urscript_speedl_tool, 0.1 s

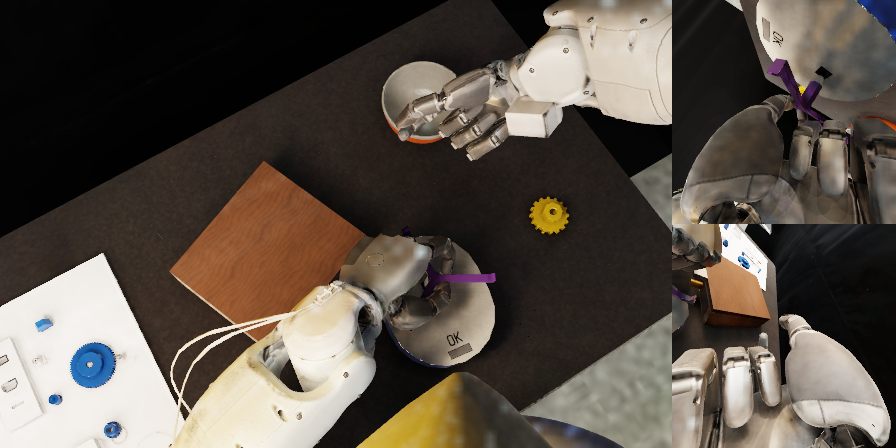R 84 753 356, -90 18 -41, -16 -98 -7, 32, tips -45 -73 196, -41 -114 199, -22 -78 99, -2 -81 93, 16 -87 81. L 142 834 188, 64 77 1, -1 0 100, 7, tips -39 87 186, -38 106 191, -20 79 100, 0 81 94, 18 85 83. Camera 955, 0 95 30, 100 0 0

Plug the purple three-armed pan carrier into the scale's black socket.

speedl(in_tool([0.000, 0.000, 0.000, 0.00, 0.00, 0.00]), a=5) # right
rq_move(161) # right
set_thumb([0.000, 0.000, 0.000]) # right
set_index([0.000, 0.000, 0.000]) # right
set_middle([0.000, 0.000, 0.000]) # right
set_ring([0.000, 0.000, 0.000]) # right
set_little([0.000, 0.000, 0.000]) # right
speedl(in_tool([0.004, 0.008, 0.012, 0.01, 0.01, -0.02]), a=5) # left
rq_move(255) # left
set_thumb([0.000, 0.000, 0.000]) # left
set_index([0.000, 0.000, 0.000]) # left
set_middle([0.000, 0.000, 0.000]) # left
set_ring([0.000, 0.000, 0.000]) # left
set_little([0.000, 0.000, 0.000]) # left
